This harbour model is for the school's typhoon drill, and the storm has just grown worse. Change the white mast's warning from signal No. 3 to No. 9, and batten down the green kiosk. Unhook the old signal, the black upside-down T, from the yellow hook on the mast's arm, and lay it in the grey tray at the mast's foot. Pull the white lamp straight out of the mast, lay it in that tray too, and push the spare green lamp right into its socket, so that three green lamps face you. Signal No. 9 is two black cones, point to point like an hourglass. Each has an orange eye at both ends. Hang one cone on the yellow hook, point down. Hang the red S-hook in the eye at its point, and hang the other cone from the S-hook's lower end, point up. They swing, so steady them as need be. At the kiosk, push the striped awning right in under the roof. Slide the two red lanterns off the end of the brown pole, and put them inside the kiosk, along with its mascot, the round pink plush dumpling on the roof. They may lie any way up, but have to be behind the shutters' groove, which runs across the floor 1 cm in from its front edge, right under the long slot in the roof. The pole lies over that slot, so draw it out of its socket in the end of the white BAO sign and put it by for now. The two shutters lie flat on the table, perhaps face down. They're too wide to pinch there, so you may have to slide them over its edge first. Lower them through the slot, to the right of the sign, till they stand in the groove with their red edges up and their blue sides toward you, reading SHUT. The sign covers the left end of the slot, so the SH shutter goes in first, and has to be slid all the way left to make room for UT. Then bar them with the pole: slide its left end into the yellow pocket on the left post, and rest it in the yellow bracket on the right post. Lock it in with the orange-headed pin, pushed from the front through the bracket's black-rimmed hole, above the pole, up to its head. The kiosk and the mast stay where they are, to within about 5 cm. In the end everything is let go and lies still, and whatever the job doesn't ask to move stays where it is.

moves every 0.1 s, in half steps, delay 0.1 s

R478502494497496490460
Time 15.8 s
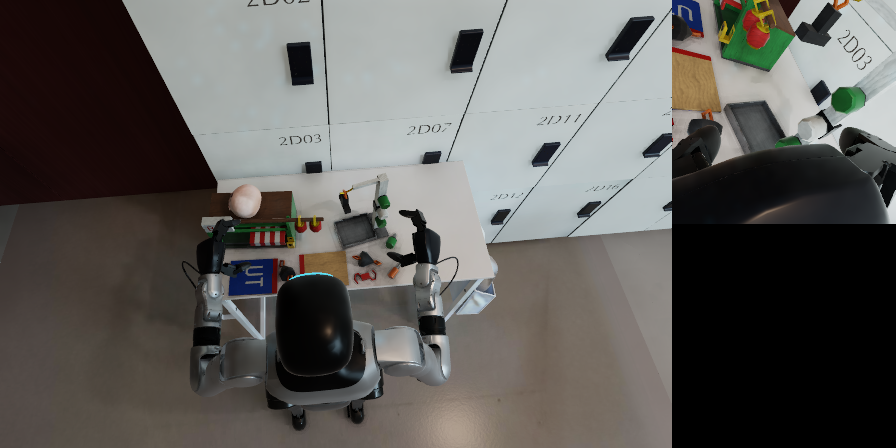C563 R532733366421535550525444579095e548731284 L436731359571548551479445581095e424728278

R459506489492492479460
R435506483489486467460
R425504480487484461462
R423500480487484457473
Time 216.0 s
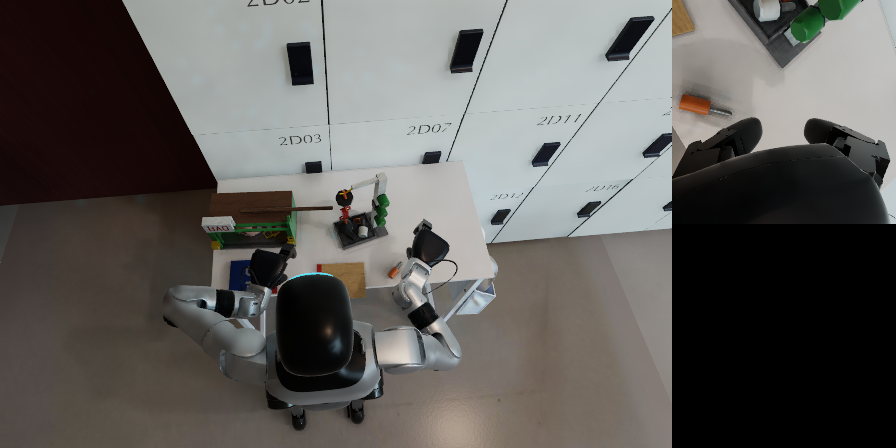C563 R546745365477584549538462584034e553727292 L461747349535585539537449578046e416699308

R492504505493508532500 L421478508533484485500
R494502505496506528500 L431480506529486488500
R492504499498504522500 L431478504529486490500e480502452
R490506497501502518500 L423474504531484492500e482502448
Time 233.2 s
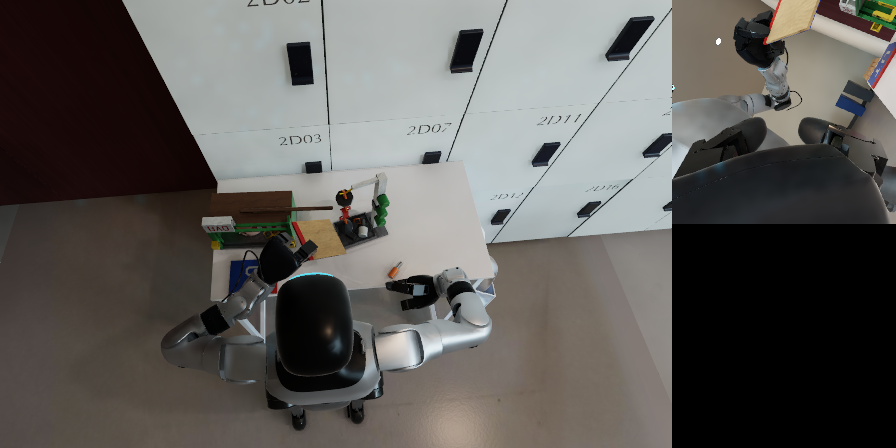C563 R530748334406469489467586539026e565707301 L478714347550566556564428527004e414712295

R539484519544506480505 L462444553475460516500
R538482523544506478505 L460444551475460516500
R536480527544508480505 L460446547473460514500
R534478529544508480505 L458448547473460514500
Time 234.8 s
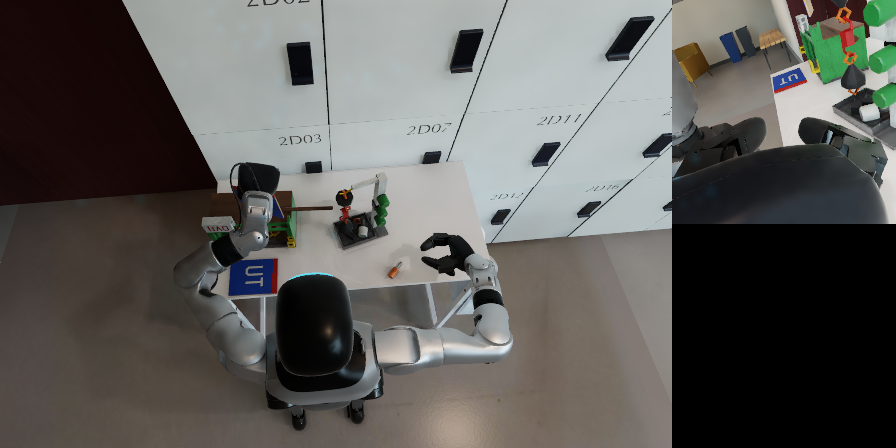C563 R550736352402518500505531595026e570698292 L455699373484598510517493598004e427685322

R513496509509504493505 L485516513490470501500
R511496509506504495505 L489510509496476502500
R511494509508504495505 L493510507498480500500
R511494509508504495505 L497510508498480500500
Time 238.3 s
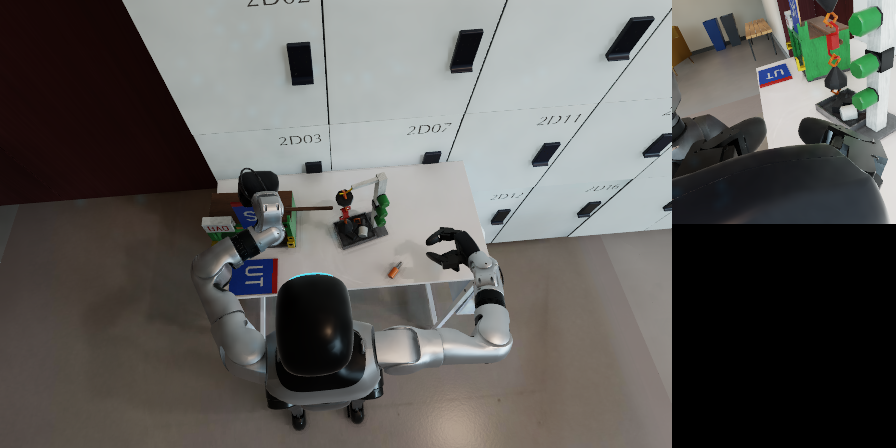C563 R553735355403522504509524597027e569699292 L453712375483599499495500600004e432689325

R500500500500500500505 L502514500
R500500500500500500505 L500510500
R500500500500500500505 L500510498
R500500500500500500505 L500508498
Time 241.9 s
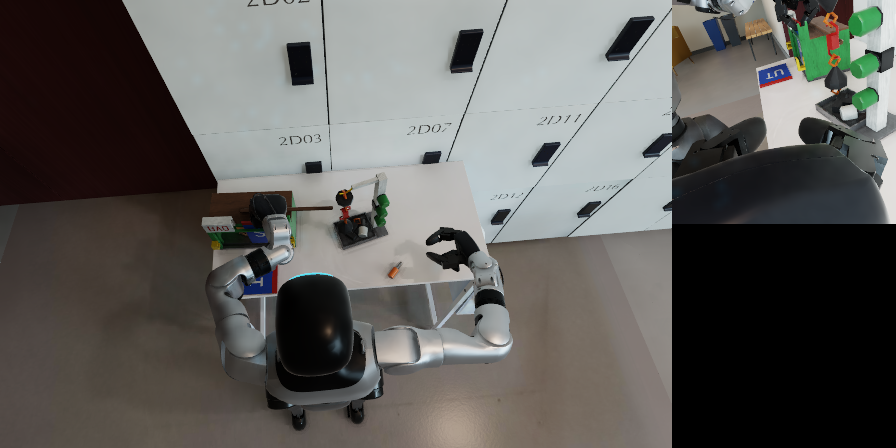C563 R553735355403522504509524597027e569699292 L454736375482598499495501600004e435706323

R500500500500500500505 L500504500
R500500500500500500505
R500500500500500500505 L502504500
R500500500500500500505 L502508500
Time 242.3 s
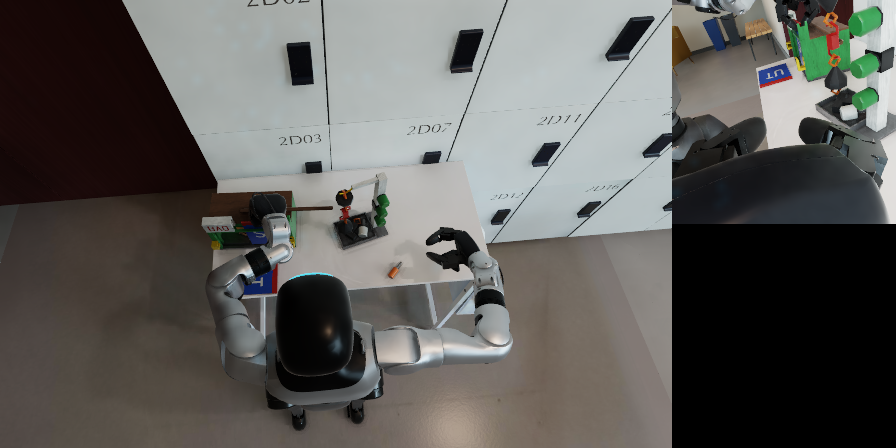C563 R553735355403522504509524597027e569699292 L453737375483598497495503600004e435706323

R500500500500500500505 L502510500
R500500500500500500505 L502510500
R500500500500500500505 L502510500
R500500500500500500505 L502510500
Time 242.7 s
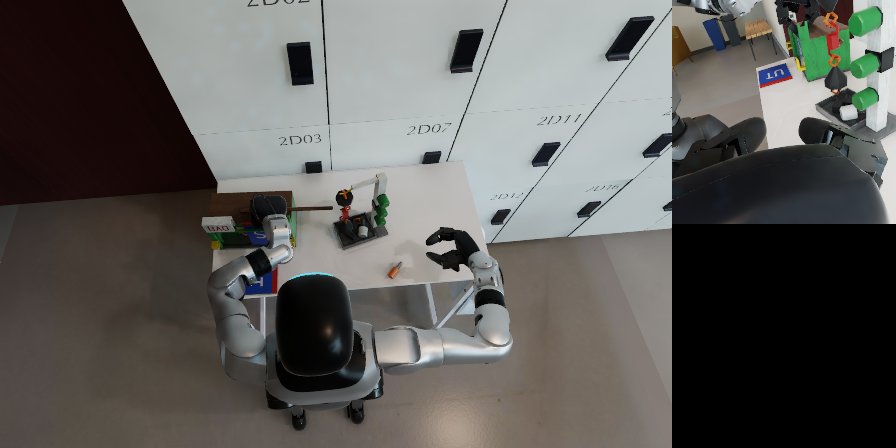C563 R553735355403522504509524597027e569699292 L453738375483598497495503600004e435707323

R500500500500500500505 L502506500
R500500500500500500505
R500500500500500500505 L492502497
R500500500500500500505 L486502499
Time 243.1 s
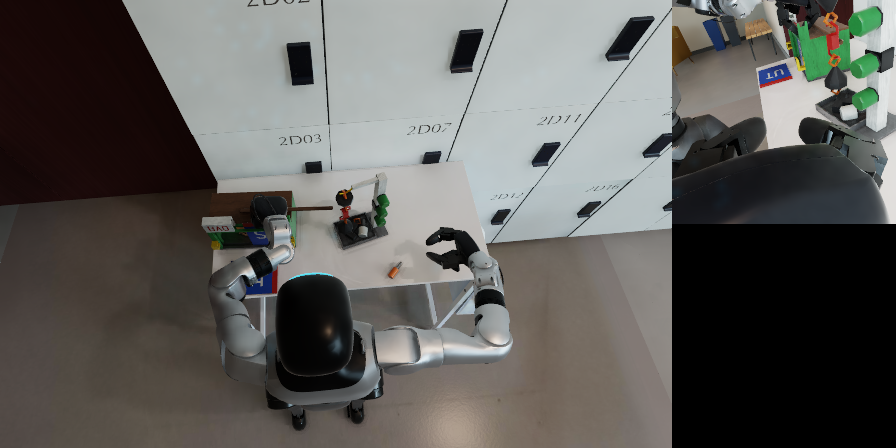C563 R553735355403522504509524597027e569699292 L453739375483598497495502600004e435707322

R500500500500500500505 L472502498
R500500500500500500505 L460502497
R500500500500500500505 L452502496
R500500500500500500505 L454502496
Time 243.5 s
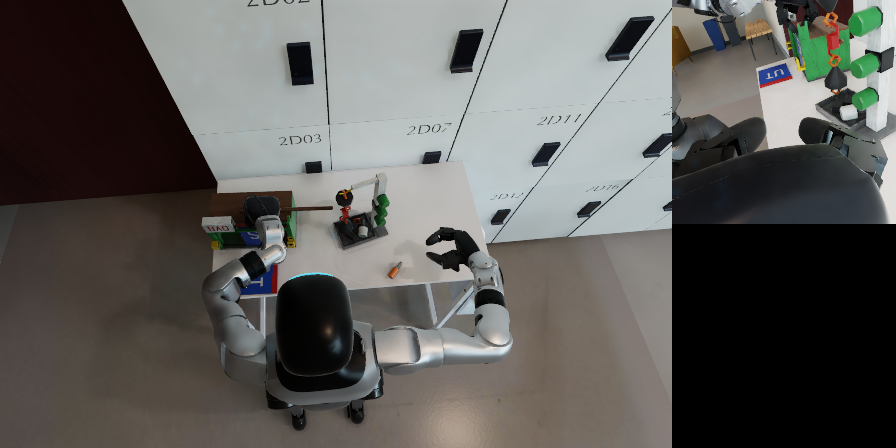C563 R553735355403522504509524597027e569699292 L447739375483598497495502600004e431707320

R500500500500500500505 L456500496
R500500500500500500505 L454500496
R500500500500500500505 L470502496
R500500500500500500505 L474502496
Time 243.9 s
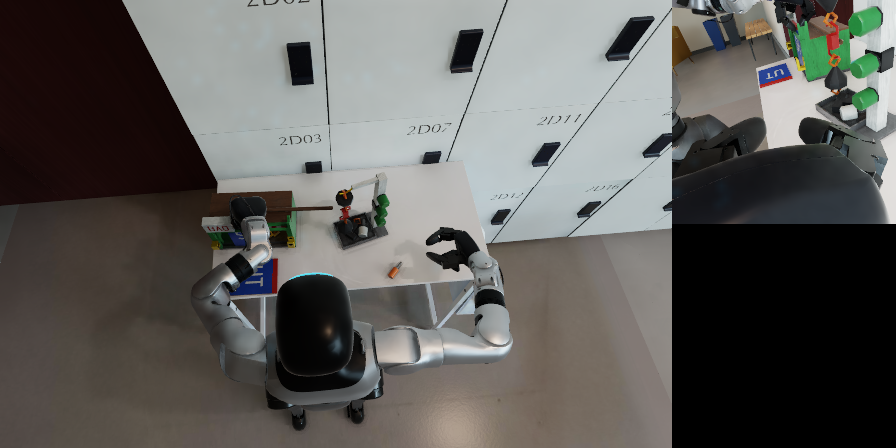C563 R553735355403522504509524597027e569699292 L439739375483598497495502600004e426707317

R500500500500500500505 L474502496
R500500500500500500505 L470502498
R500500500500500500505 L480502496
R500500500500500500505 L482502497
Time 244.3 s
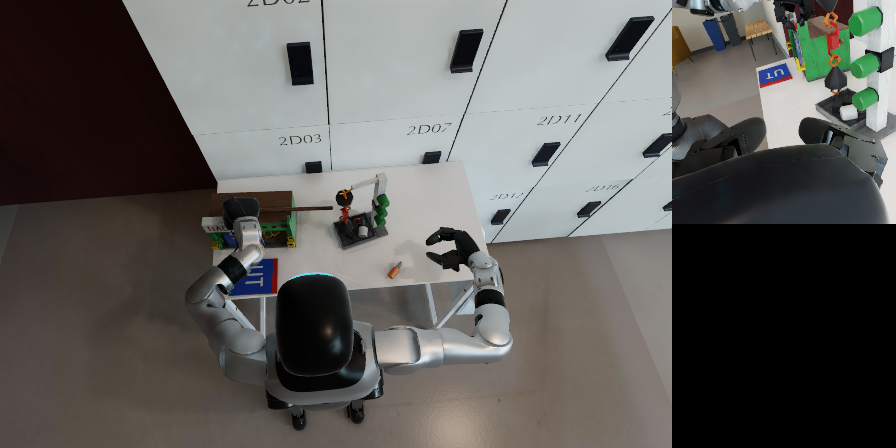C563 R553735355403522504509524597027e569699292 L436739375484599497496502600004e424707315

R500500500500500500505 L478502496
R500500500500500500505 L478502496
R500500500500500500505 L482502497
R500500500500500500505 L480502496
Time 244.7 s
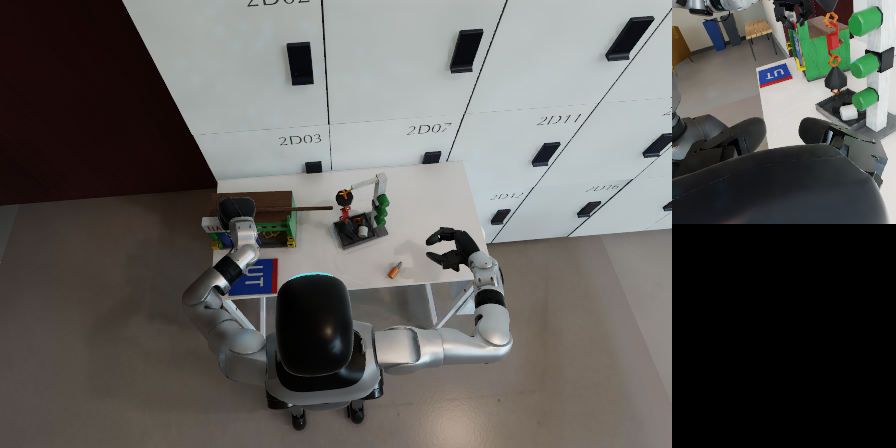C563 R553735355403522504509524597027e569699292 L433739375484599497496502600004e423706314

R500500500500500500505 L478502496
R500500500500500500505 L482502497
R500500500500500500505 L488502497
R500500500500500500505 L492502497
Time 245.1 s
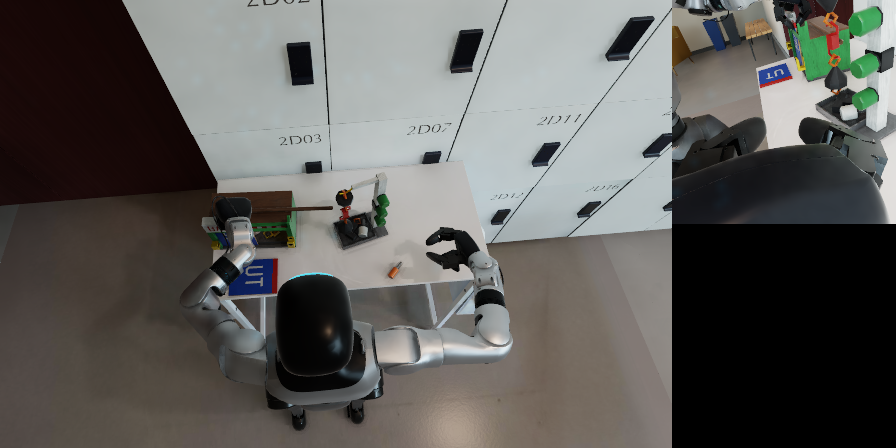C563 R553735355403522504509524597027e569699292 L431739374484599497496502600004e422706314

R500500500500500500505 L492502497
R500500500500500500505 L492502497
R500500500500500500505 L492502497
R500500500500500500505 L494502498
R500500500500500500505 L496502498
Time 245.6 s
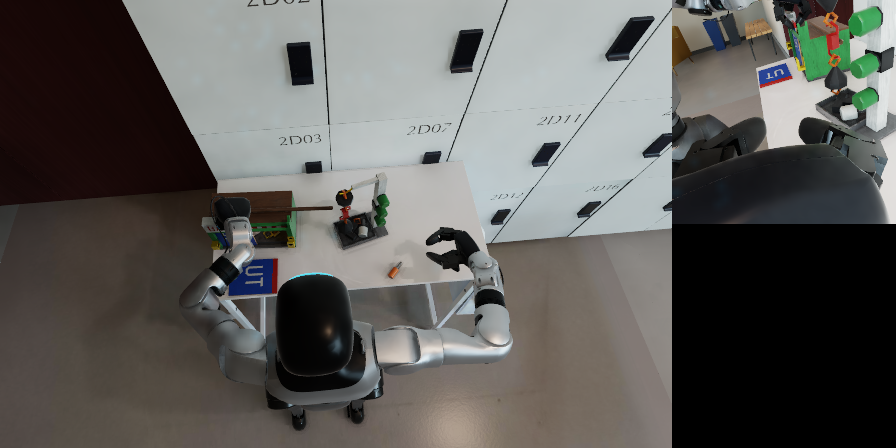C563 R553735355403522504509524597027e569699292 L431739374484599497496502600004e422706313

R500500500500500500505
R500500500500500500505
R500500500500500500505
R500500500500500500505
R500500500500500500505 L500502498498500500523
R500500500500500500505 L500502498498500500523
R500500500500500500505 L500502498500500500516
R500500500500500500505 L500500500500500500511
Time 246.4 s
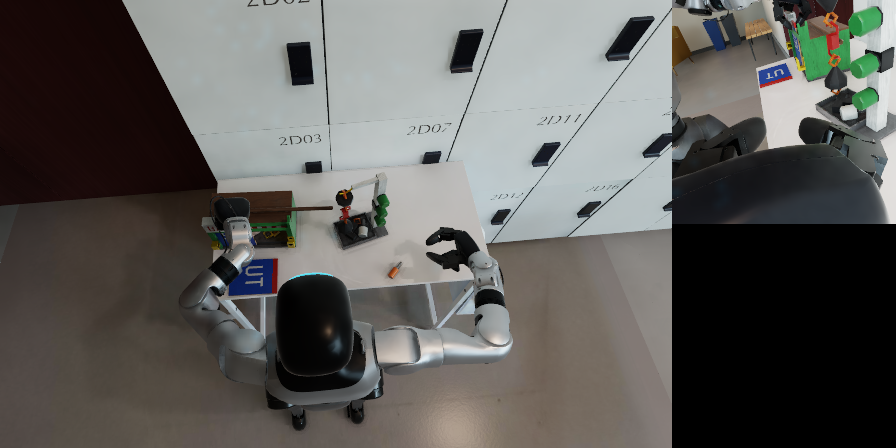C563 R553735355403522504509524597027e569699292 L430739374484599497496503600013e422706313

R500500500500500500505 L500500500500500500508
R500500500500500500505 L500500500500500500507
R500500500500500500505 L500500500500500500506
R500500500500500500505 L500500500500500500505
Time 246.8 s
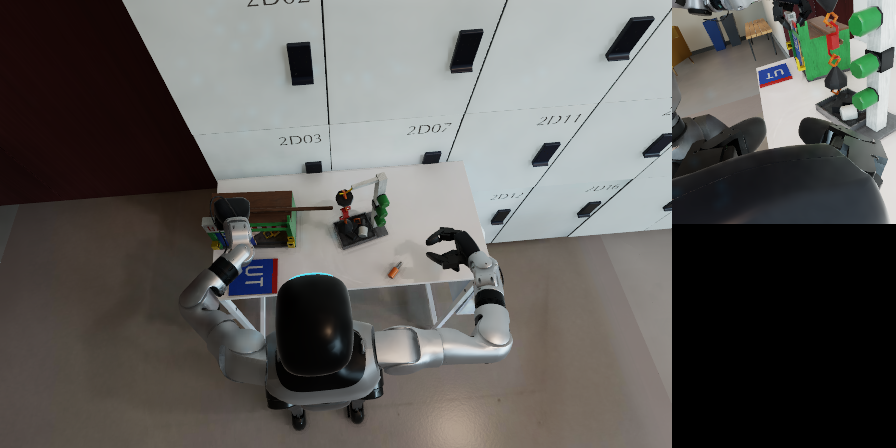C563 R553735355403522504509524597027e569699292 L430739374484599497496503600017e422706313

R500500500500500500505 L500500500500500500505
R500500500500500500505 L502490502
L504480504
L505470506
L511460513
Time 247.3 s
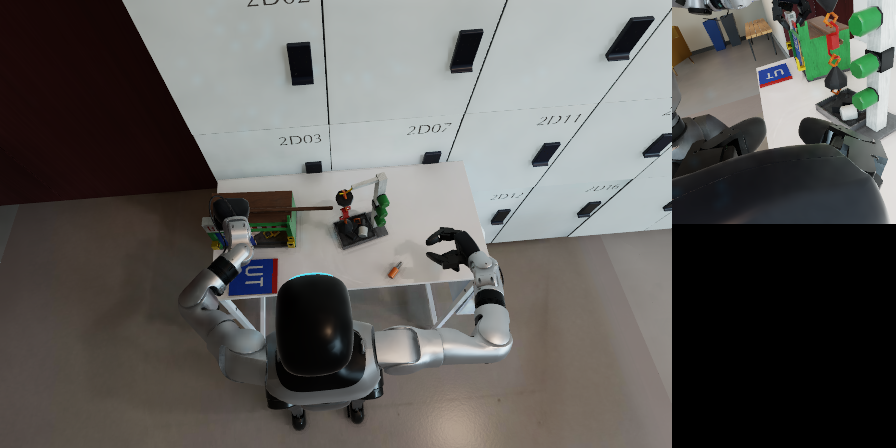C563 R553735355403522504509524597027e569699292 L430738374484599494494505600017e422705314

L513448515504504502540
L515440515504506502540
L512442503505518508532
L513448491507528513521
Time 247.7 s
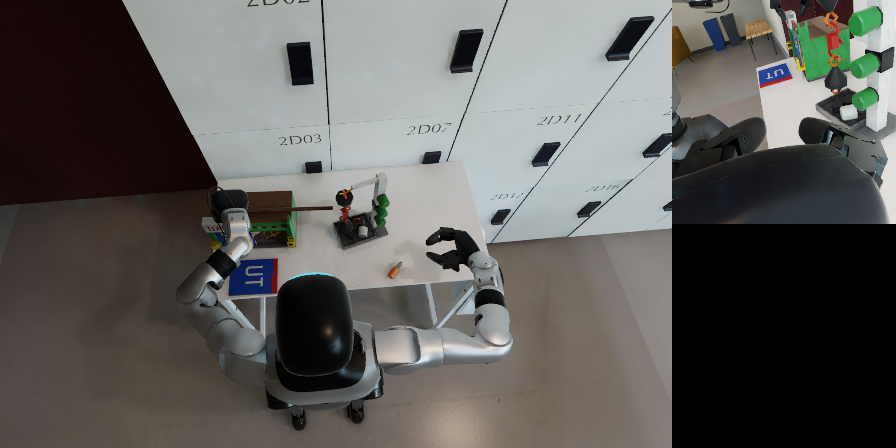C563 R553735355403522504509524597027e569699292 L431730375483598495496504600043e420701314

L518454479509538515514
L524458474511544515510
L527468466511548513507
L531474462513548511506
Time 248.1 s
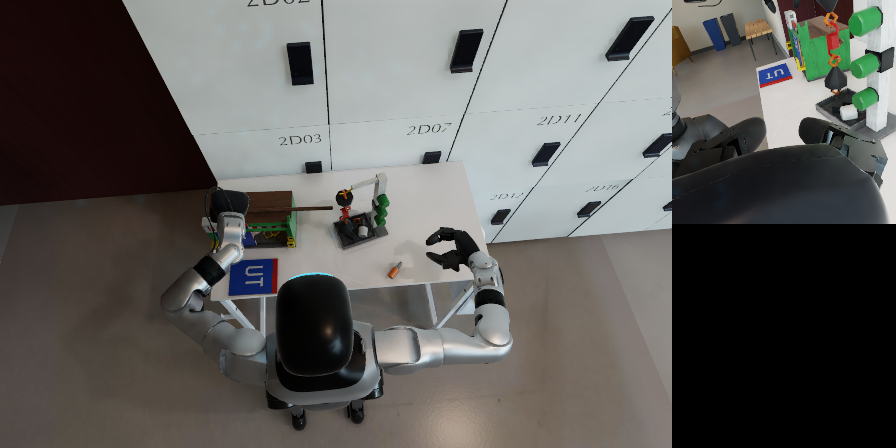C563 R553735355403522504509524597027e569699292 L432724369473596502518503598051e415697308

L535488459513550509505
L537494459515550507505
L539504459515550507505
L539508461518548505505
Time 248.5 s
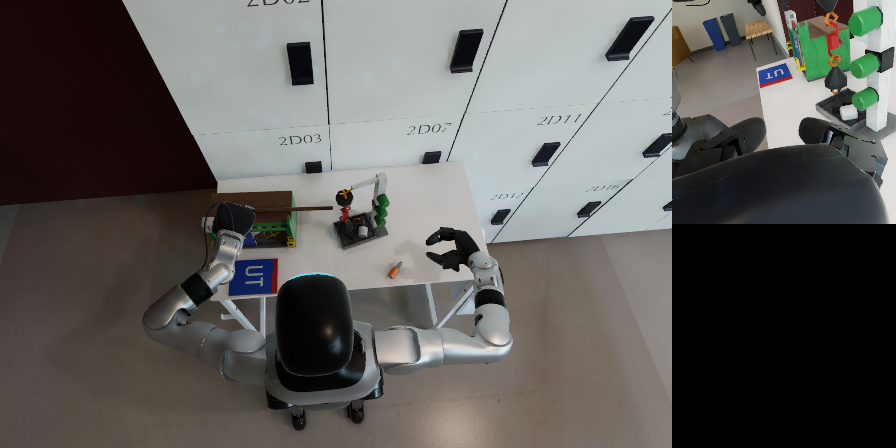C563 R553735355403522504509524597027e569699292 L435725360470594514543500590052e410694299

L537516465517548507505
L535518469519548508505
L534524477519548508505
L532532479517548507505
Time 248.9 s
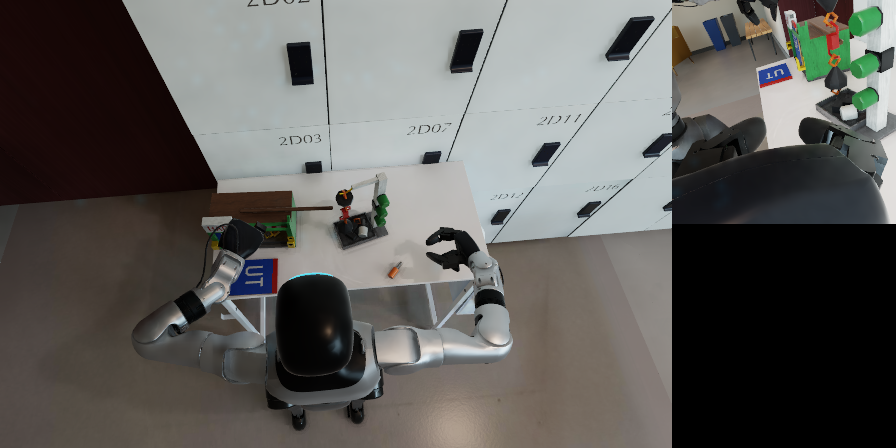C563 R553735355403522504509524597027e569699292 L439730353472591530565496576052e408693292

L529536488515548509505
L523540494515546509505
L520548502513546509500
L520556506513546509500
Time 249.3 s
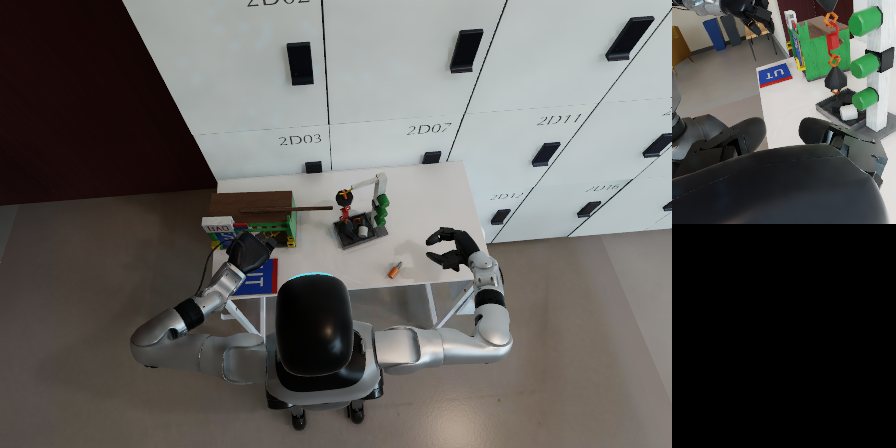C563 R553735355403522504509524597027e569699292 L443737352477587544583493555053e408695291

L517564513511548511500
L515570517509546511500
L510574527509544511500
L508568531507540509500
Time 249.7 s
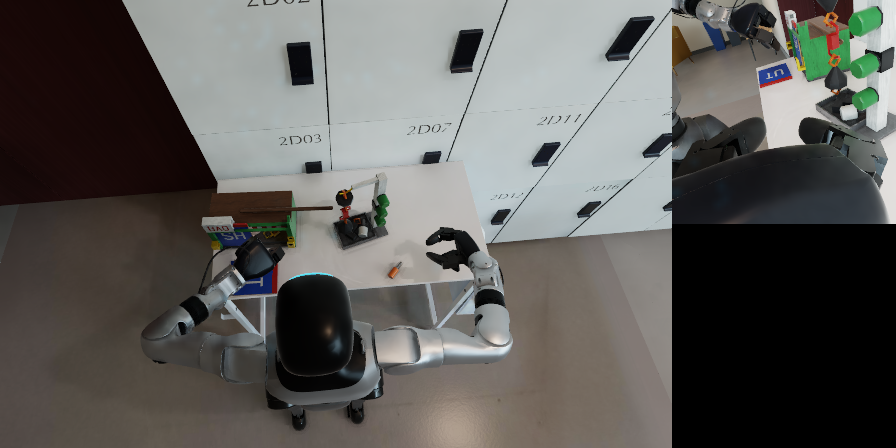C563 R553735355403522504509524597027e569699292 L445749355486582555595495531053e410702295

L502554526505532508500
L500544522503524506500
L500536520502518504500
L502528520502516502500
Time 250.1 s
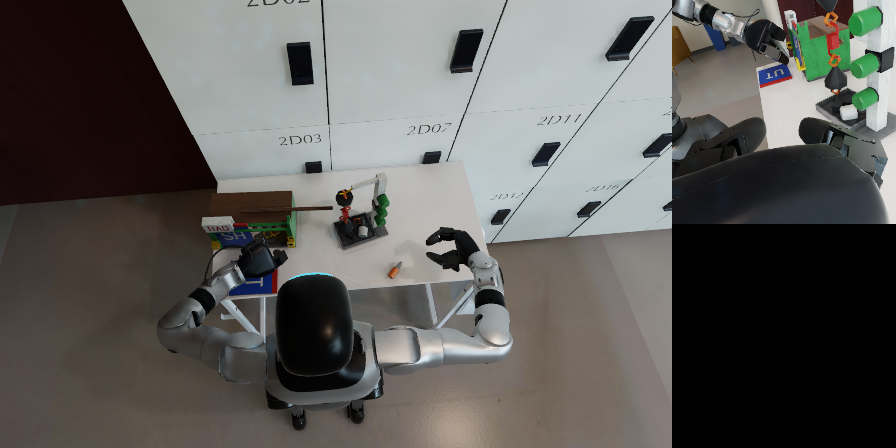C563 R553735355403522504509524597027e569699292 L445758360491581559599499516053e414707300

L501522518502514502500
L503516514502512502500
L505512512502510502500
L505510512502510500500
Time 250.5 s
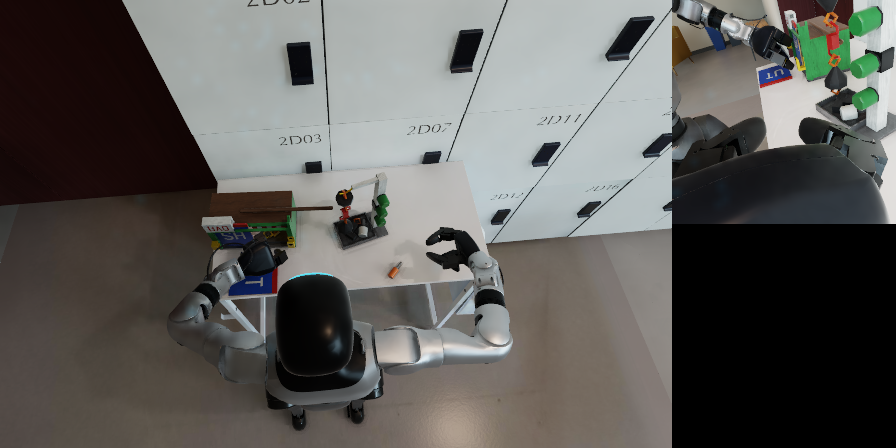C563 R553735355403522504509524597027e569699292 L444762362493580560599501511053e417710304

L507510513502510500500
L507510513500510500500
L507508509500508500500
L505504506500506498500
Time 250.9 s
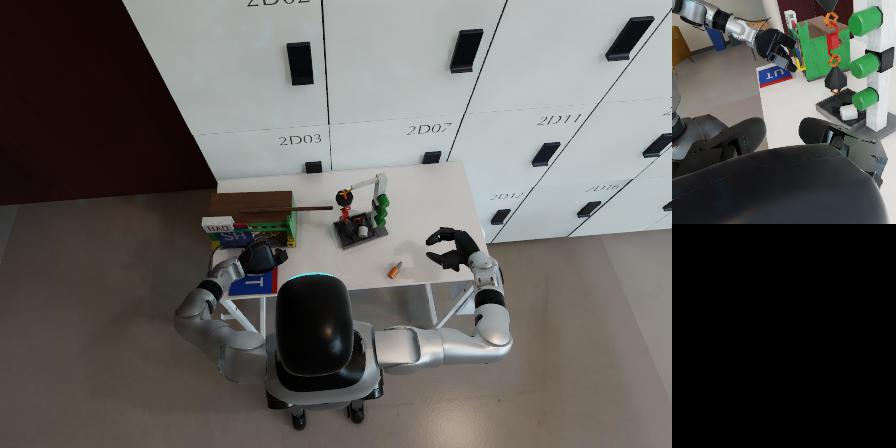C563 R553735355403522504509524597027e569699292 L444764364494580560600502507053e419711306

L508500503
L510496503
L512494503
L512494503
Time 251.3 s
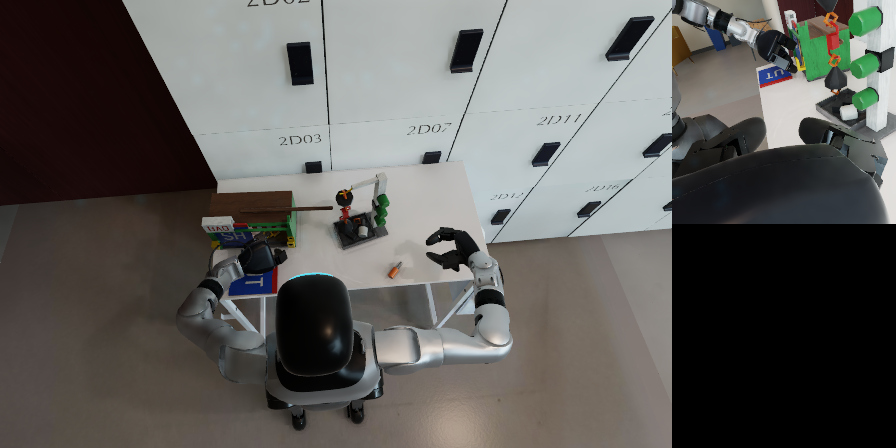C563 R553735355403522504509524597027e569699292 L444765364494580560600502507053e420712307

L512494503
L508496501
L506498500
L504500500
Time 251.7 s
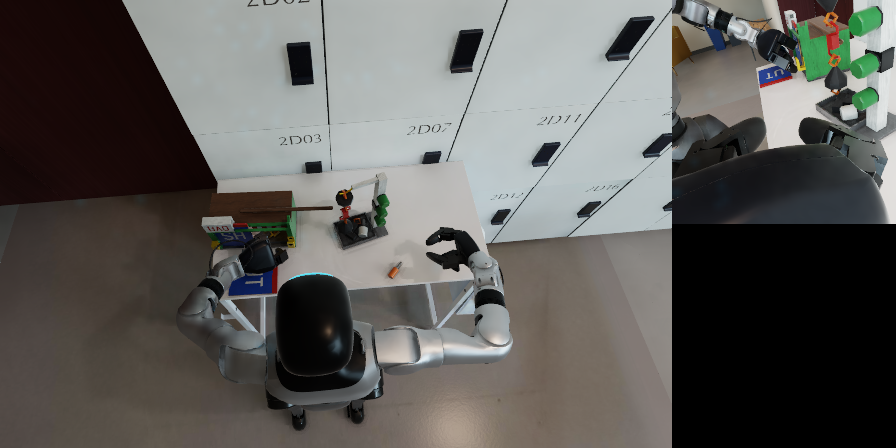C563 R553735355403522504509524597027e569699292 L445764364496580560600501505053e420712307

hold
hold
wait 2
L500508500
L500518500502500502500
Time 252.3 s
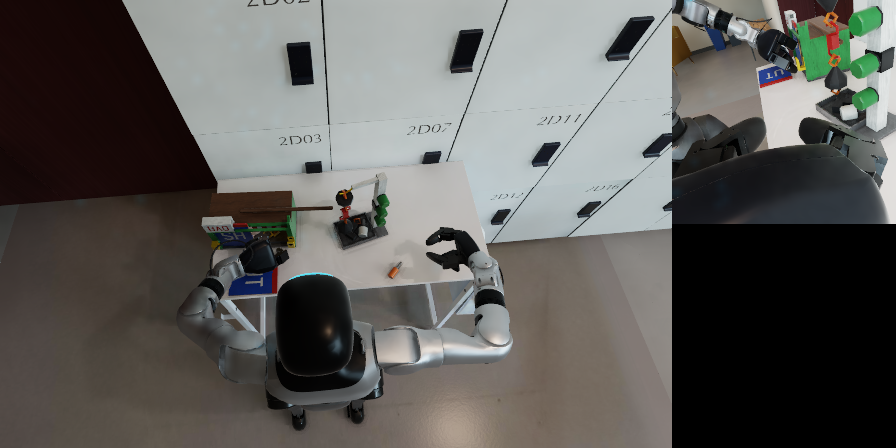C563 R553735355403522504509524597027e569699292 L445764365497580560600501505053e420712307

L498522500
L494524500
L492522497
L494520496
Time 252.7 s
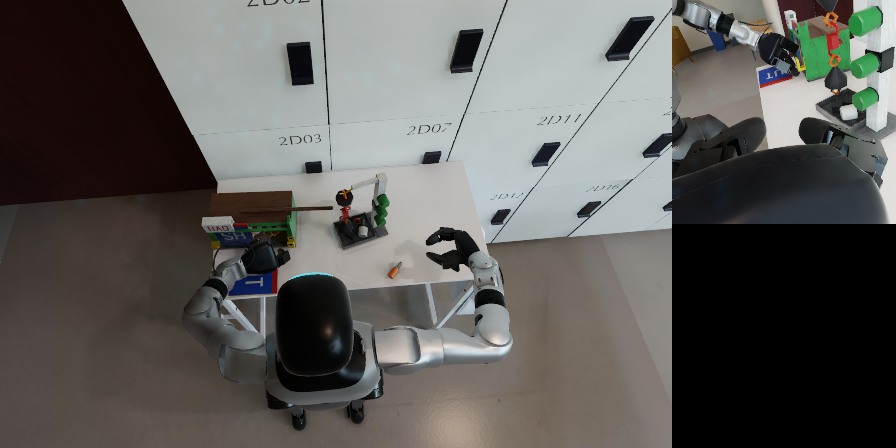C563 R553735355403522504509524597027e569699292 L446767365496579561600501505053e422714308

L495514494
L497510494
L495506490
L491506485
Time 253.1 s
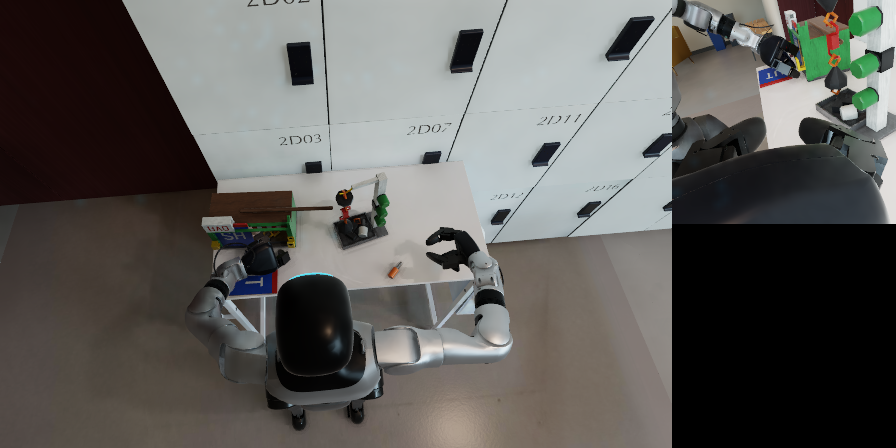C563 R553735355403522504509524597027e569699292 L445768365496579562600501505053e423715308

L488506477
L484506473
L483506466
L483506466
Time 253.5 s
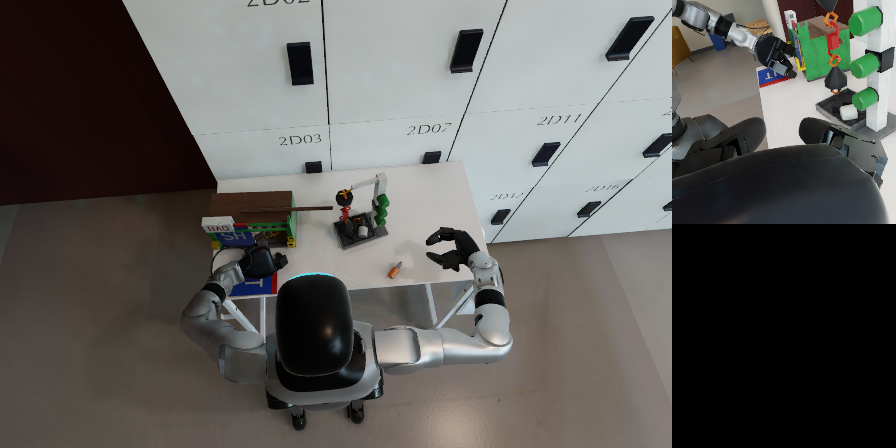C563 R553735355403522504509524597027e569699292 L443768362497578562600501505053e421714306

L486506473
L488508475
L488508475
L486508475
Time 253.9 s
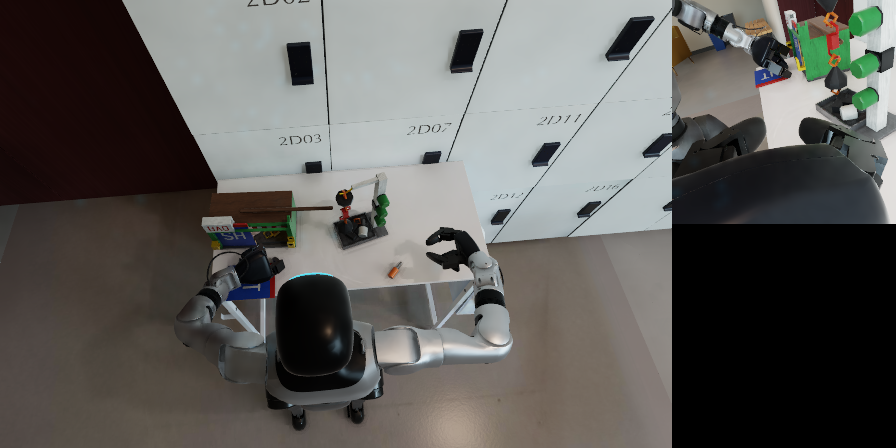C563 R553735355403522504509524597027e569699292 L442768359497578563600501504053e418713303

L488510477
L488510477
L486510475
L486510475
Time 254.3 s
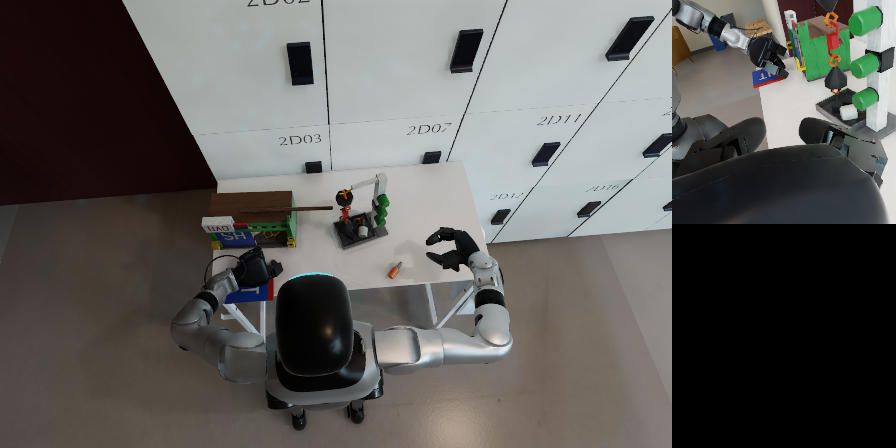C563 R553735355403522504509524597027e569699292 L441768356497578563600500504053e417713301

L490512481
L491512485
L491512487494498502500
L493512487
